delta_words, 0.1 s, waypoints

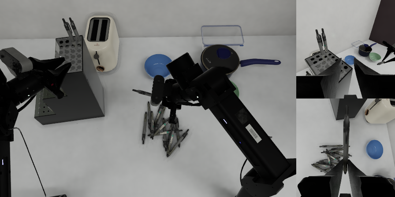R 41 655 327, -40 87 29, 16 -25 96, 10. L -229 505 355, 63 23 74, 77 -6 -63, 25. Camera 902, -1 90 44, 100 1 0

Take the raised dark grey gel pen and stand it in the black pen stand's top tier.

R left 6 up 25 near 21 tipnear 2 cw 10 tipleft 10 close 10 L right 43 down 7 near 45 tipnear 8 ccw 2 tipright 9 open 1
